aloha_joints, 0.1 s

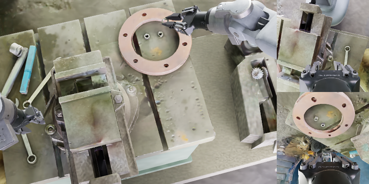R joints -133 -42 69 85 -86 6 21, 648 -197 190, 51 57 -64, -74 67 0, 22. L joints 89 69 -27 -113 -8 -41 15, 395 246 234, 4 -17 -99, -24 96 -17, 43. Camera 97 35 1199, 32 -8 -94, -25 -97 0
[1.548, 1.199, -0.476, -1.973, -0.139, -0.718, 0.265, 0.42, -2.325, -0.741, 1.208, 1.488, -1.494, 0.113, 0.368, 0.21]

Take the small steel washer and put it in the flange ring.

[1.548, 1.199, -0.476, -1.973, -0.139, -0.718, 0.265, 0.43, -2.320, -0.734, 1.203, 1.480, -1.492, 0.117, 0.378, 0.15]
